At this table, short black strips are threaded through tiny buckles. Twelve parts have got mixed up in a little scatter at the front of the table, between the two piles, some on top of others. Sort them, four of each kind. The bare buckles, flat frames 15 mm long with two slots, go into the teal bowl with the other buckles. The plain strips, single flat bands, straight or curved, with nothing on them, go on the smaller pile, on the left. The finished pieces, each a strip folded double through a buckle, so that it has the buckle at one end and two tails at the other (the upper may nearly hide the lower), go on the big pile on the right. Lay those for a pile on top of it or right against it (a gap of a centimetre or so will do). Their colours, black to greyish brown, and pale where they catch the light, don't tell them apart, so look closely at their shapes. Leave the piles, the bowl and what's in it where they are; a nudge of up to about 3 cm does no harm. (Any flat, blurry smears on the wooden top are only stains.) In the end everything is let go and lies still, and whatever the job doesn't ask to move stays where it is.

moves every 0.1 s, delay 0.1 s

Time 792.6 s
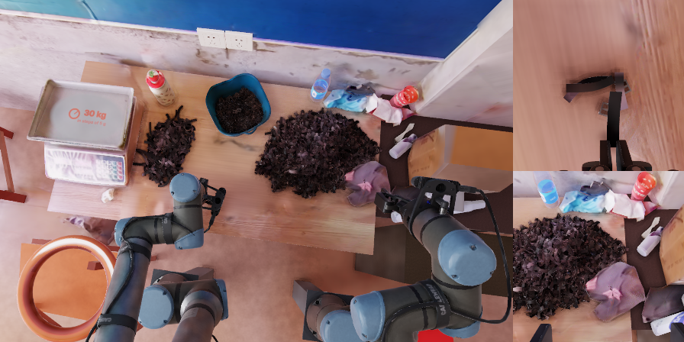C578 R587709279506587548599500487087 L452795285500600500470500405008

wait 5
L493497509500496500492
L487493517500492500492
L470492538500481500492
L459493552500475500492
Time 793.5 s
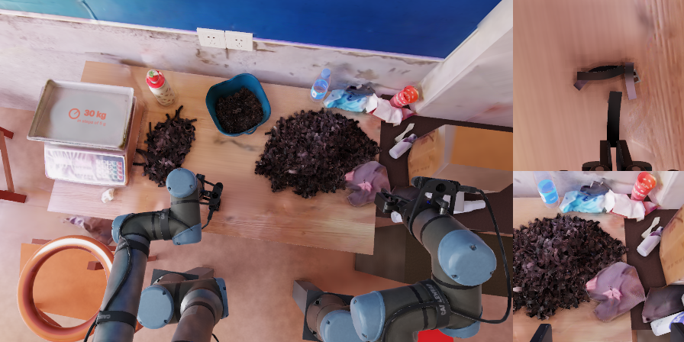C578 R587709279506587548599500487087 L449794289500600500476500403008

L449500563500469500492
L449505563500470500492
L449514562500469500492
L450517562500469500492
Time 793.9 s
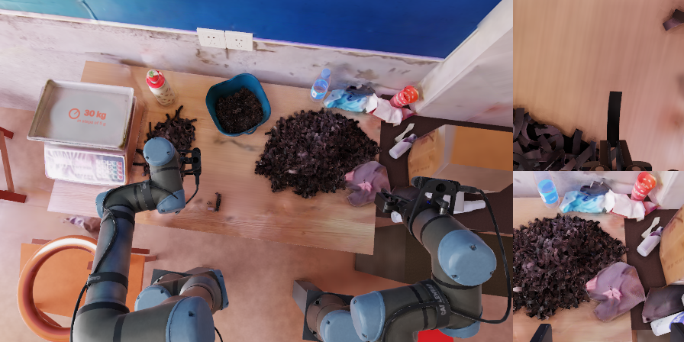C578 R587709279506587548599500487087 L432794310500600500512500401008

L458522552500473500492
L465522544500477500492
L477520528500486500514
L485515518500492500510
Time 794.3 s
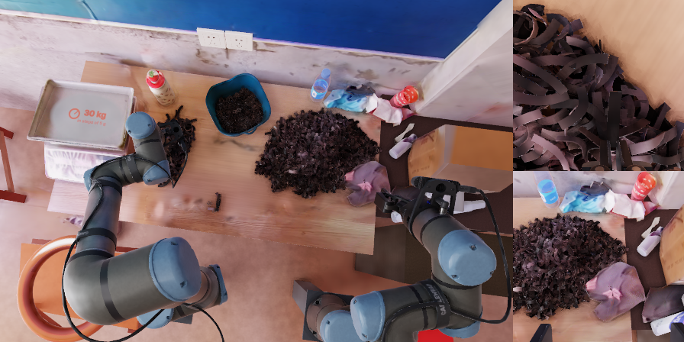C578 R587709279506587548599500487087 L418801329500600500543500410008

L494509506500498500510
L497504503
hold
hold
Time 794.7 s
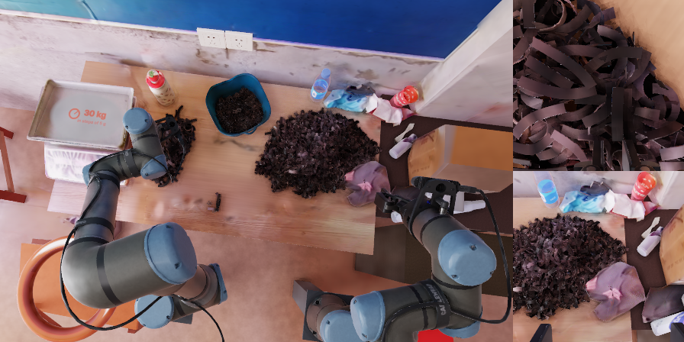C578 R587709279506587548599500487087 L415803332500600500547500412017

hold
L507495494499496500500
L515488488499492500500
L537482471500482500500
L553481458500476500500
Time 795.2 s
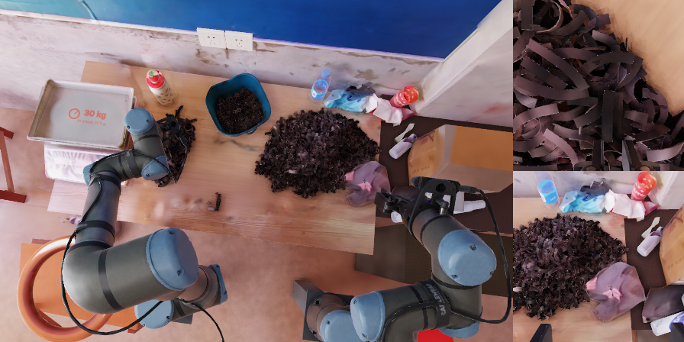C578 R587709279506587548599500487087 L418801329500600500553500415017

L565486448500471500500
L566491448500471500500
L566499448500470500500
L566502448500470500500
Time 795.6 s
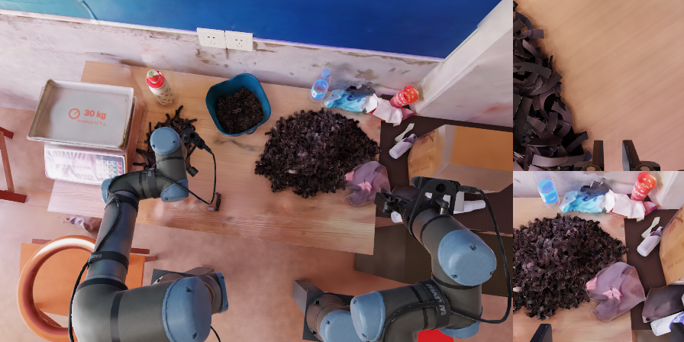C578 R587709279506587548599500487087 L440796312500600500579500438018

L559508453500473500500
L553511457500476500500
L536511471500485500500
L525509480500492500500
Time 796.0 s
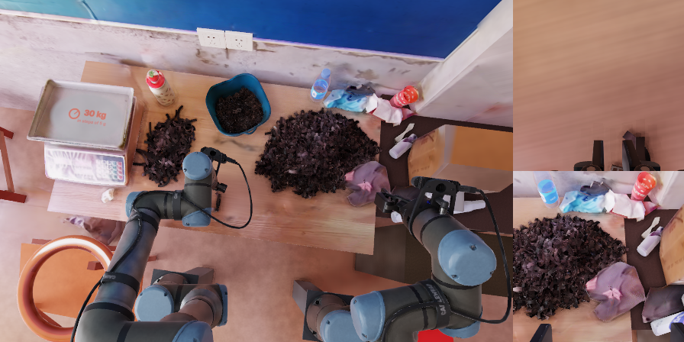C578 R587709279506587548599500487087 L461799296500600500594500467018

L510505492
L505503496
hold
hold
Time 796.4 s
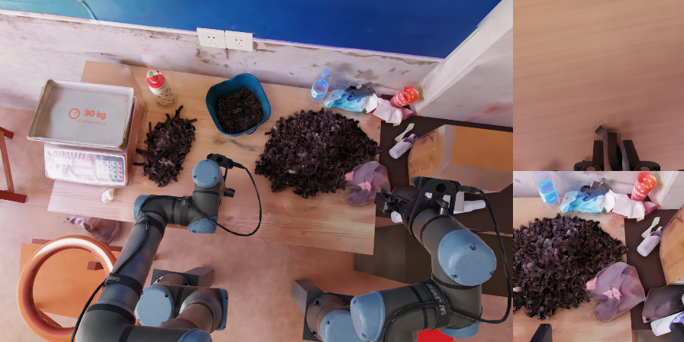C578 R587709279506587548599500487087 L465801293500600500596500471018

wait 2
L501506500
L501511500
L501517500
L500519500
L500519500
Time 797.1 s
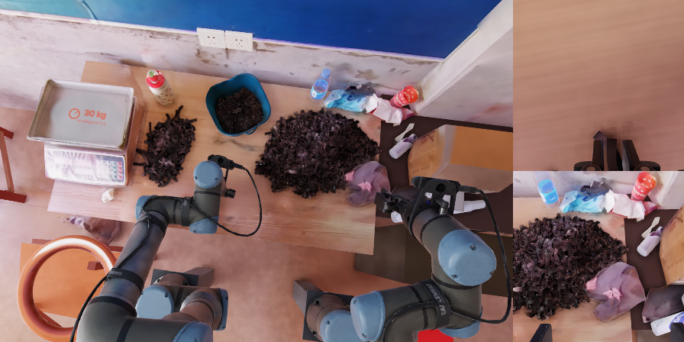C578 R587709279506587548599500487087 L466805293500600500596500471018

L500517500
L500511500
L500507500
L500503499
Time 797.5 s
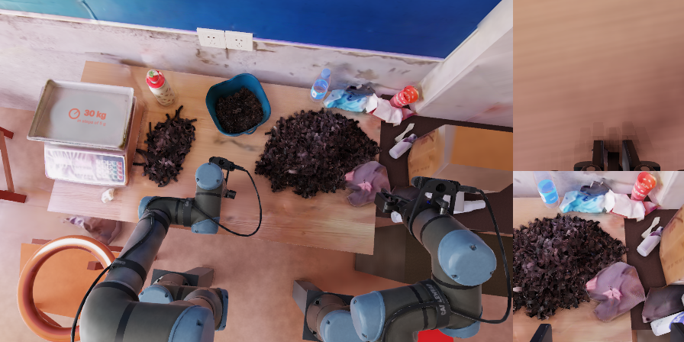C578 R587709279506587548599500487087 L466810293500600500596500471018

hold
L500500500500500500482
L500500501500500500482
L500500501500500500483
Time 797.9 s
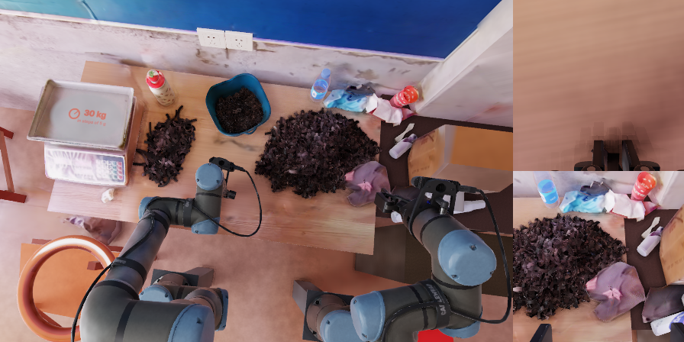C578 R587709279506587548599500487087 L466811293500600500596500471013

L500500500500500500492
L500496500500500500492
L500492500500500500492
L500483500
L500476501
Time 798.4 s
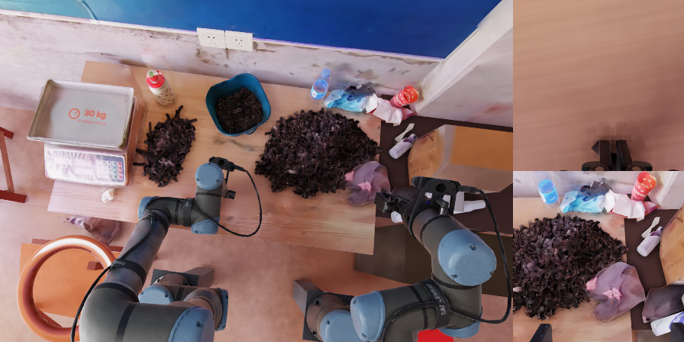C578 R587709279506587548599500487087 L466809292500600500596500471008

L500470501
L500468501
L500473501
L500479501
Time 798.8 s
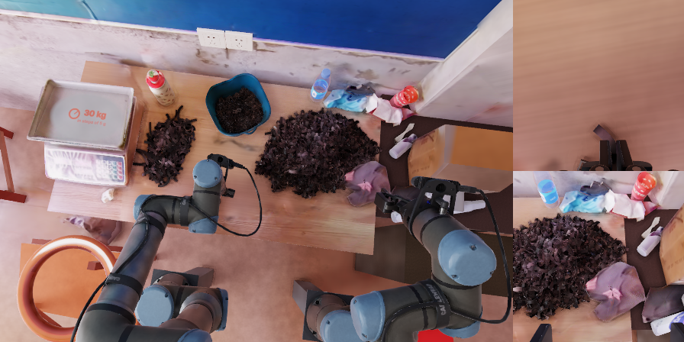C578 R587709279506587548599500487087 L466799293500600500596500471008

L500490500
L500495500
hold
hold
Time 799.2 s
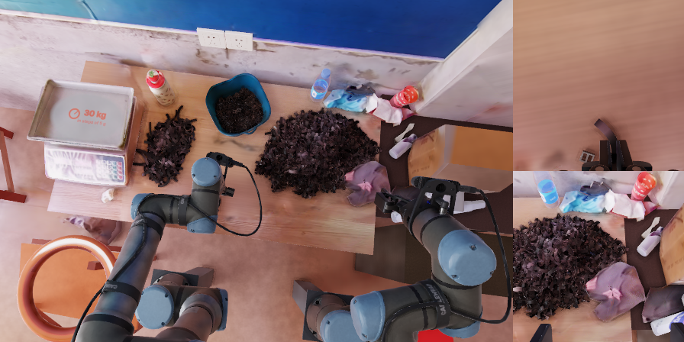C578 R587709279506587548599500487087 L466795293500600500596500471008

L494496507500498500492
L488493514
L473491533500494500492
L463493545500493500492
L454497554500491500492
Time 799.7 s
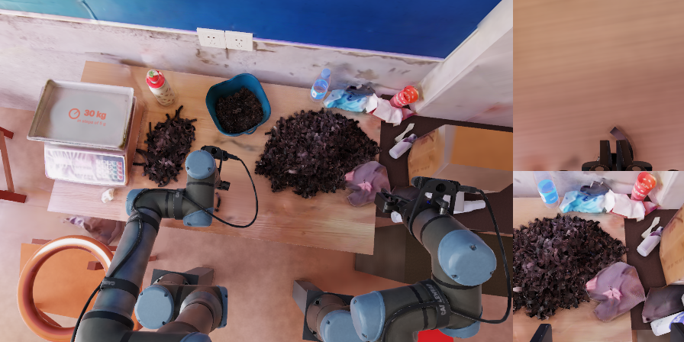C578 R587709279506587548599500487087 L460793300500600500597500475008

L454501553500492500492
L454507553500491500492
L455509554500491500492
L455515553500491500492
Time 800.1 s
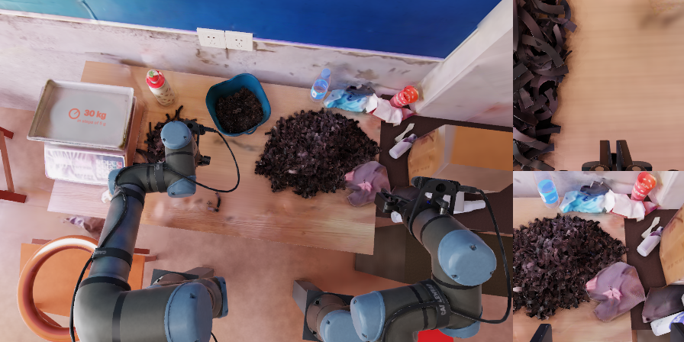C578 R587709279506587548599500487087 L444793319500600500599500486008

L455517552500492500492
L462520544500493500492
L468520537500493500492
L480517524500496500514
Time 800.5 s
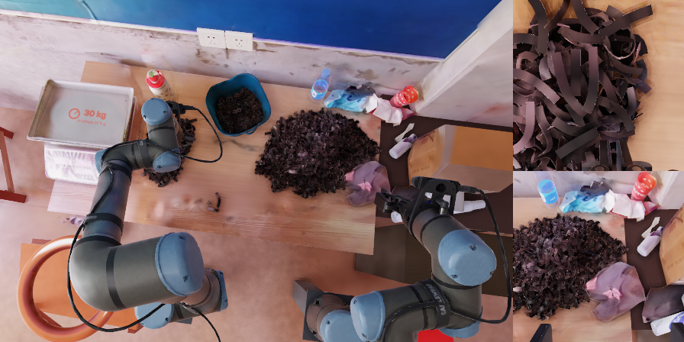C578 R587709279506587548599500487087 L429799336500600500600500495008

L486514515500498500511
L495507506500500500511
L497504503
hold
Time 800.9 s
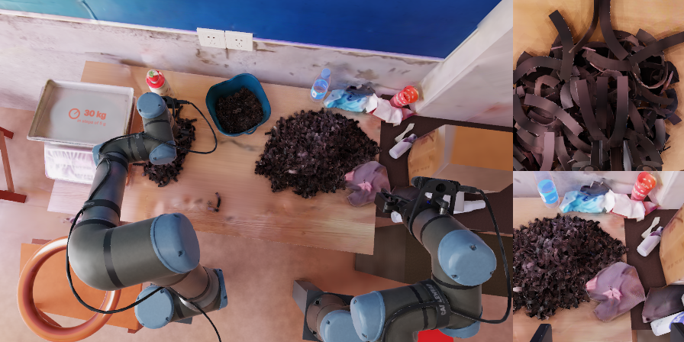C578 R587709279506587548599500487087 L424803341500600500600500498019

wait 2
L504495493500498500500
L509490487
L523484468499495500500
L534482455499493500500
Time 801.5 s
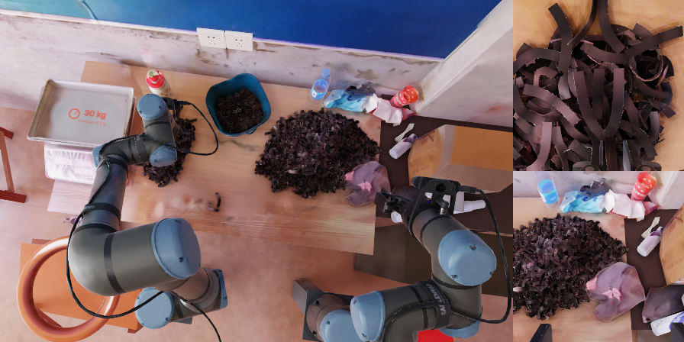C578 R587709279506587548599500487087 L426801339500600500600500500019

L543485444500491500500
L543489444500492500500
L544495443500492500500
L543497443500492500500
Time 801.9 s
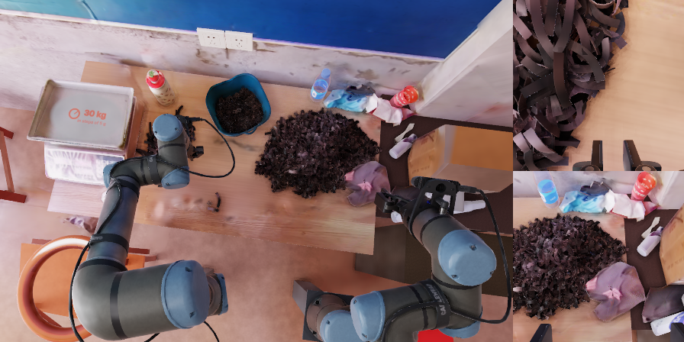C578 R587709279506587548599500487087 L441797320500600500599500510019

L543502443500491500500
L543505444500492500500
L539509449500492500500
L535511454501494500500
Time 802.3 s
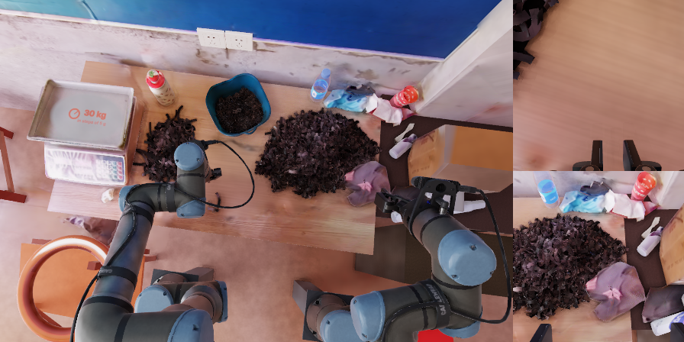C578 R587709279506587548599500487087 L456797300500600499598500521019

L524510469500496500500
L516508478
L507504491
L503503495
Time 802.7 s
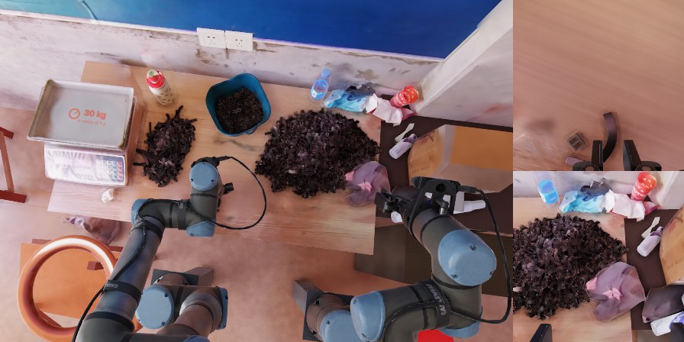C578 R587709279506587548599500487087 L464800289500600500597500525019

hold
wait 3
L500506500
L500511500
L500520499
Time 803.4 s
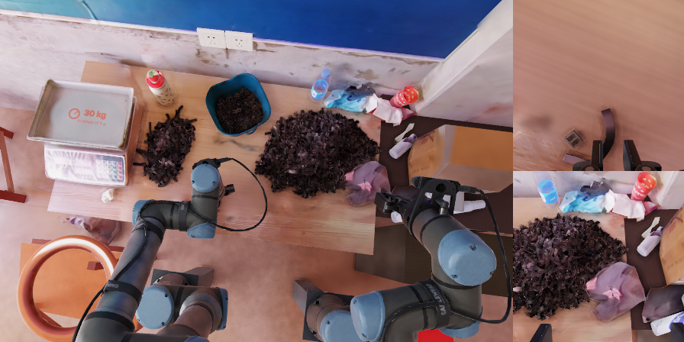C578 R587709279506587548599500487087 L465802289500600500597500525019

L500523499
L500523498
L500519499
L500512499
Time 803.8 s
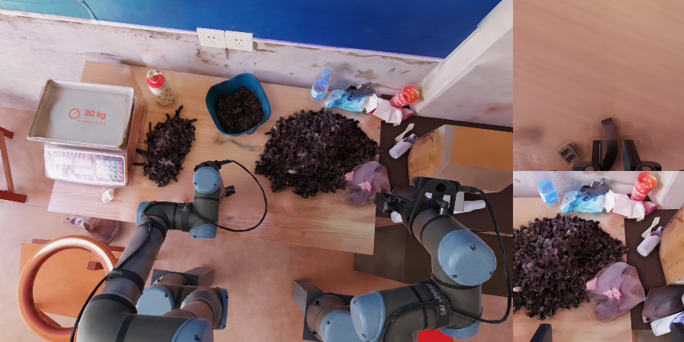C578 R587709279506587548599500487087 L465809289500600500597500525019

L500508499
L500504499
L500502499
hold
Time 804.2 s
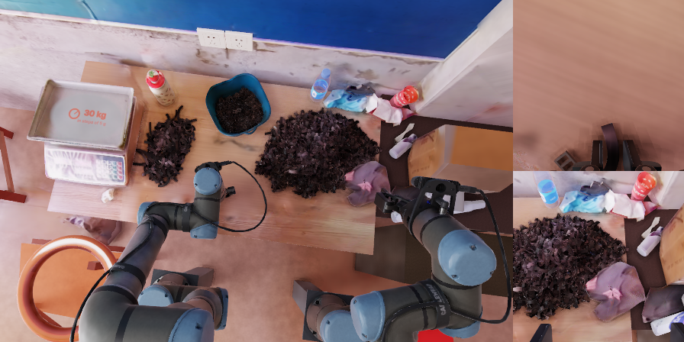C578 R587709279506587548599500487087 L465812289500600500597500525019

hold
L500500499500499500481
L500500499500499500481
L500500499500500500481
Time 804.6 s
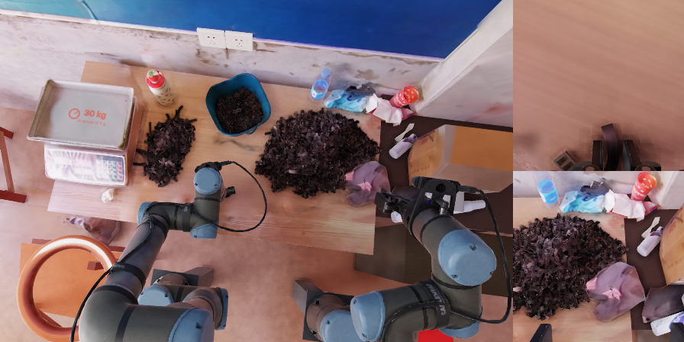C578 R587709279506587548599500487087 L465812289500600500597500526014

L500500500500500500490
L500496500500500500490
L500492500500500500490
L500482500
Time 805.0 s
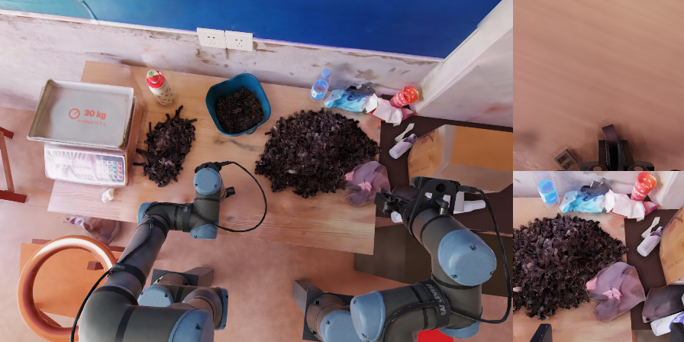C578 R587709279506587548599500487087 L465811289500600499597500526010

L500475501
L500467501
L500466501
L500471501
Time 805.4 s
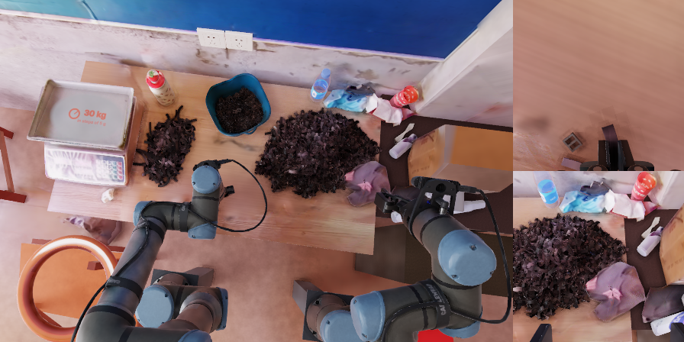C578 R587709279506587548599500487087 L465802288500600499597500526010

L500478501
L500489501
L500494501
hold
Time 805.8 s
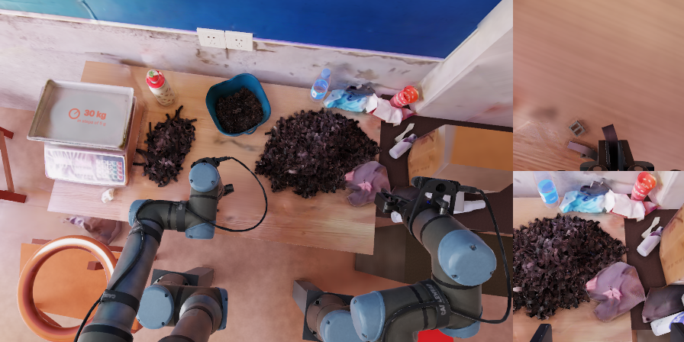C578 R587709279506587548599500487087 L465795288500600499597500526010

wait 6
L493497506500497500490
L486494512500495500490
L467492527500489500490
L455492536500486500490
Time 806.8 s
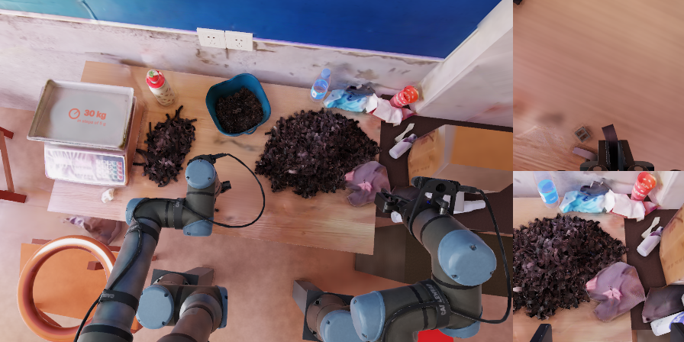C578 R587709279506587548599500487087 L461794291500600500596500529010

L444497543500483500490
L445501543500483500490
L445507543500482500490
L445509544500482500490
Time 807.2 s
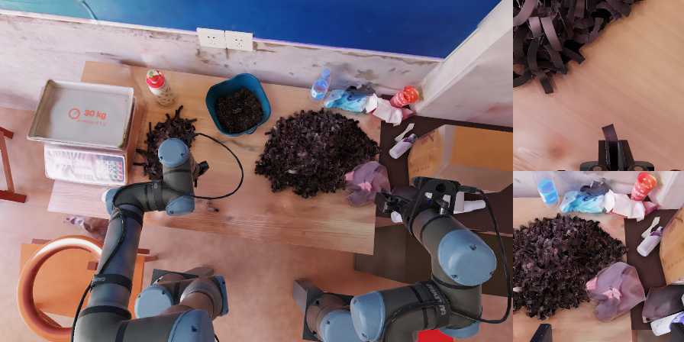C578 R587709279506587548599500487087 L443793306500600500588500548010

L446514543500482500490
L446517543500483500490
L455520536500485500490
L462521530500487500490
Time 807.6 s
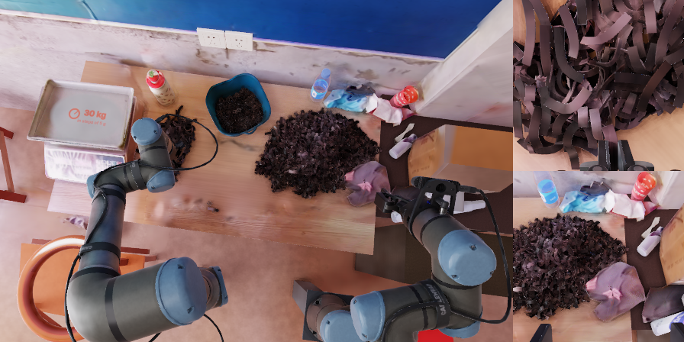C578 R587709279506587548599500487087 L424797321500600500575500566010

L476517518500492500514
L484513512500496500509
L494507504500499500509
L497504503
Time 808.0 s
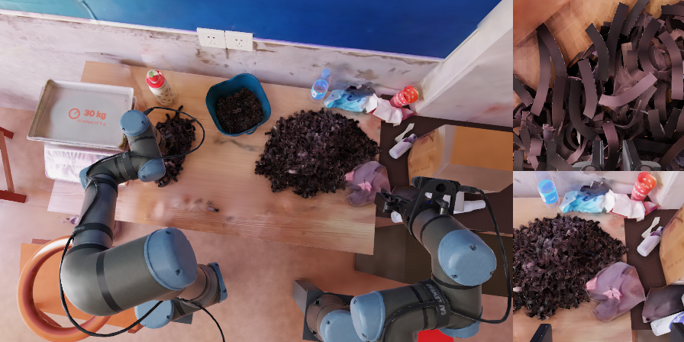C578 R587709279506587548599500487087 L415803328500600500569500572019

hold
hold
hold
L506495494500498500500
L512489487500495500500
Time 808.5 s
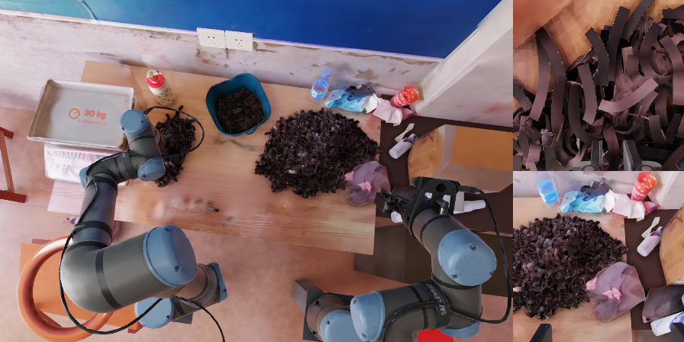C578 R587709279506587548599500487087 L415803328500600500569500573019

L531484469500490500500
L544483457500486500500
L555486447500484500500
L555489446500483500500
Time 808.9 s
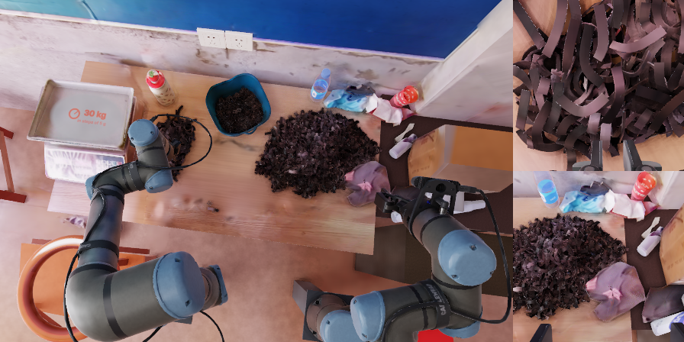C578 R587709279506587548599500487087 L426798317500600500559500581019

L555495446500484500500
L555498446500483500500
L555503446500484500500
L555505445500483500500
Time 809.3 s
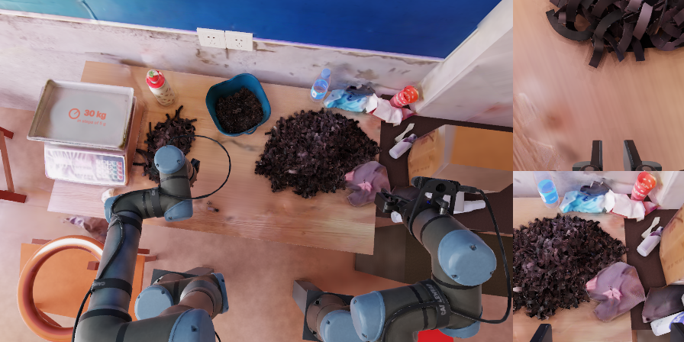C578 R587709279506587548599500487087 L445796298500600500540500591019

L549509451500485500500
L544511456500486500500
L530511470500492500500
L521508479500496500500
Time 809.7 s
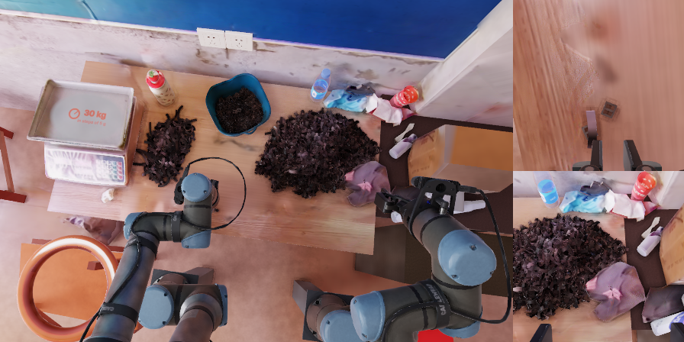C578 R587709279506587548599500487087 L463799282500600500523500597019

L508504492
L504502495
hold
hold
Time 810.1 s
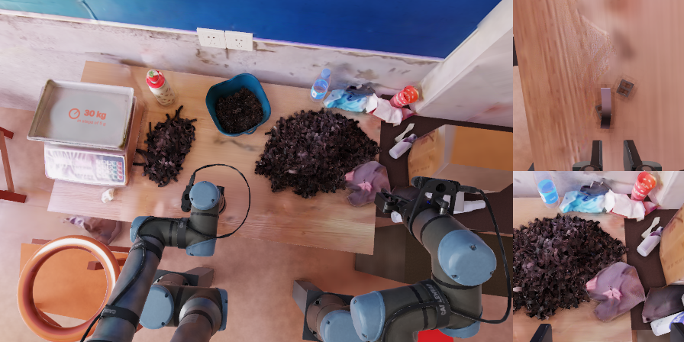C578 R587709279506587548599500487087 L466801278500600500521500598019

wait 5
L500506499500503500500
L500512497500506500500
L500520496500508500500
L500523497500507500500
L500522498500504500500
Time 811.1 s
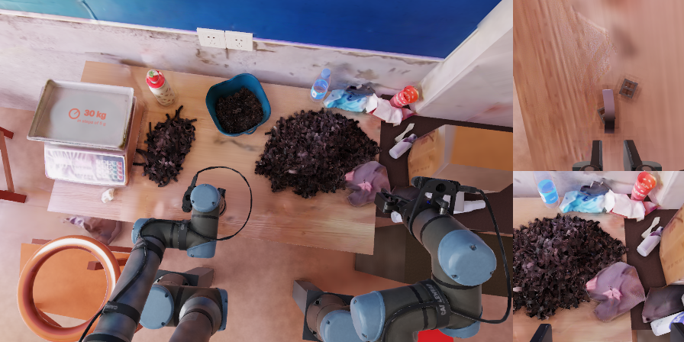C578 R587709279506587548599500487087 L466805277500600500527500596019

L500519499
L500512500
L500508500
L500503500
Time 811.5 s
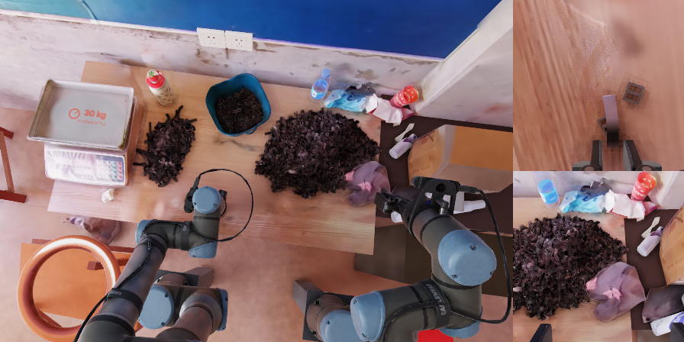C578 R587709279506587548599500487087 L466811277500600500530500595019

L500502499
hold
hold
L500500500500500500480
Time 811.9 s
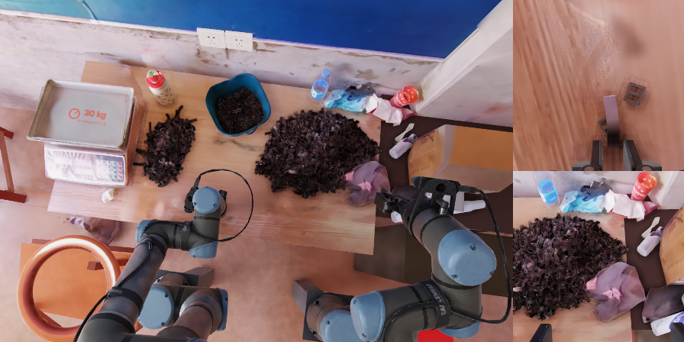C578 R587709279506587548599500487087 L466812277500600500530500595019

L500500500500500500480
L500500500500500500481
L500500500500500500492
L500496500500500500492
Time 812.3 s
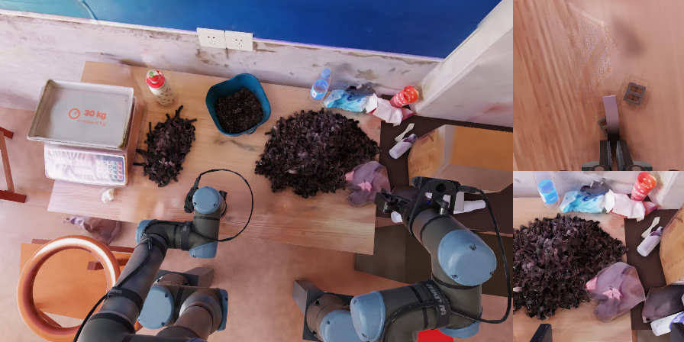C578 R587709279506587548599500487087 L466812277500600500530500595008

L500492500500500500492
L500482500
L500474501
L500467502
L500466501
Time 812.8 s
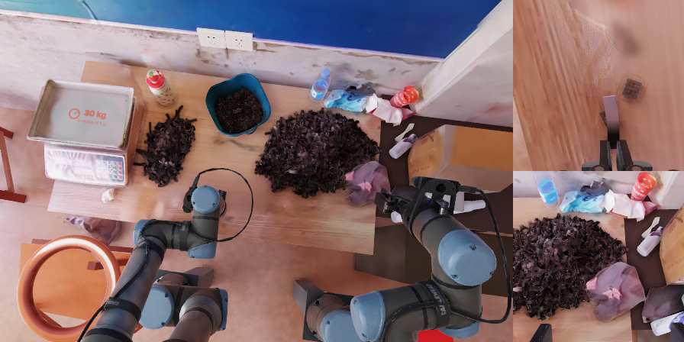C578 R587709279506587548599500487087 L466805276500600500530500595008

L500471501
L500477501
L500488501
L500495501
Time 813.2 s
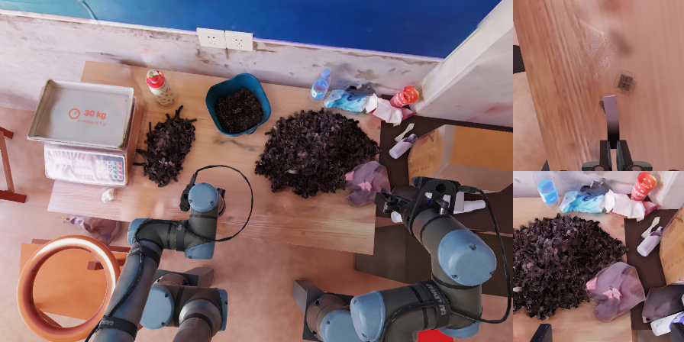C578 R587709279506587548599500487087 L466796277500600500530500595008

hold
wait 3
L494496508
L487493516500501500492
L471490536500503500492
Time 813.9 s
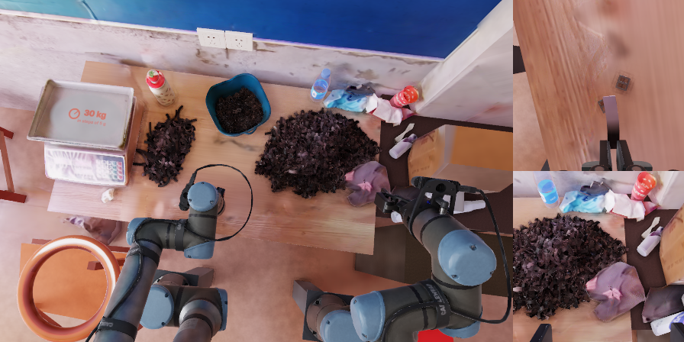C578 R587709279506587548599500487087 L465795278500600500530500595008

L460490550499505500492
L451494560499506500492
L451498560500506500492
L451503560500505500492
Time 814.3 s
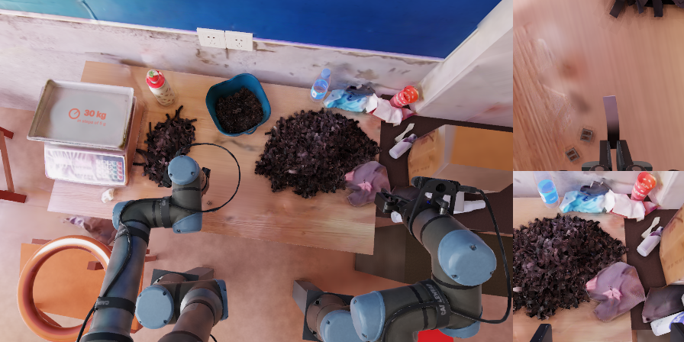C578 R587709279506587548599500487087 L451792295500600500536500593008

L451505561500505500492
L451510560500505500492
L452514559500506500492
L459517551500505500492
